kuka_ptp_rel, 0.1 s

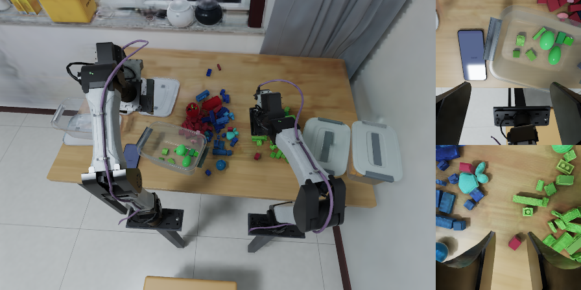R joints 14 74 59 -32 1 2, 332 -147 165, 67 16 -73, 21 -98 -2, 34. L joints 11 86 111 -86 6 10, 281 270 310, 50 -2 -87, -2 -100 1, 86. Camera -197 -21 930, 50 3 -87, 6 -100 0

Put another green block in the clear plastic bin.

R: PTP_REL {A1 -0.70, A2 3.14, A3 -0.25, A4 -0.03, A5 0.11, A6 -0.08}
R: GRIP(33.1)
L: GRIP(87.0)
